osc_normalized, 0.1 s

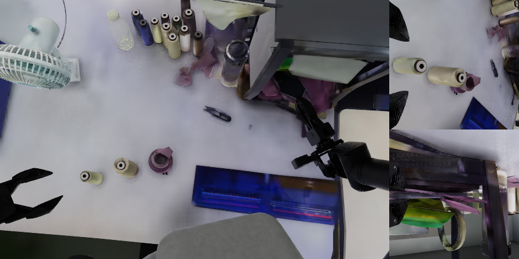R 548 -292 79, 88 47 -9, 8 4 100, 9. L 195 430 182, 44 -63 -64, -82 -57 0, 69. Camera 182 38 980, 25 2 -97, 8 -100 0

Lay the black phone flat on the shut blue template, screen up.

[-0.040, -0.014, 0.007, 0.000, 0.000, 0.000, 1.00, 0.000, 0.000, 0.000, 0.000, 0.000, 0.000, -0.52]
